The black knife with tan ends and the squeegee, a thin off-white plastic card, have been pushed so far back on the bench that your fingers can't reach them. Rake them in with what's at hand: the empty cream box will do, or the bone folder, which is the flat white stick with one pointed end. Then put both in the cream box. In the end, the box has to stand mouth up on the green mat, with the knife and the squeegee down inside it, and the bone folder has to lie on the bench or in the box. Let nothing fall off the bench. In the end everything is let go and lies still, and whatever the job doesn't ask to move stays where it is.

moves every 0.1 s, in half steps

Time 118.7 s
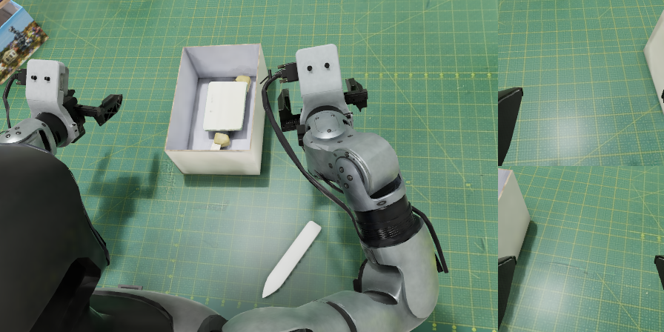C564 R503638344494554584600501506081e522627271 L417638350518554582598500479080e388631282

hold
hold
hold
hold
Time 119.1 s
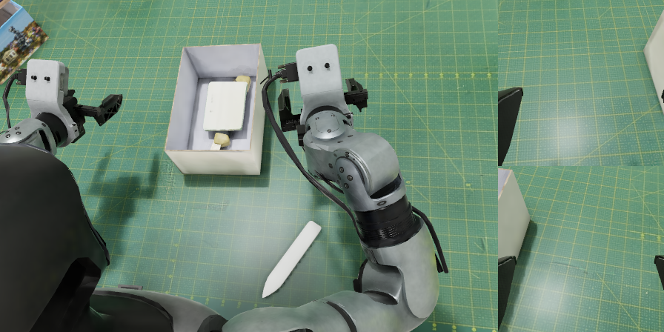C564 R503638344494554584600501506081e522627271 L417638350518554582598500479080e388631282

hold
hold
hold
hold
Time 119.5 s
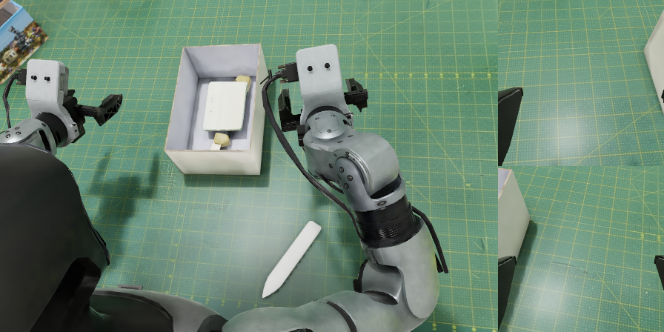C564 R503638344494554584600501506081e522627271 L417638350518554582598500479080e388631282

hold
hold
hold
hold
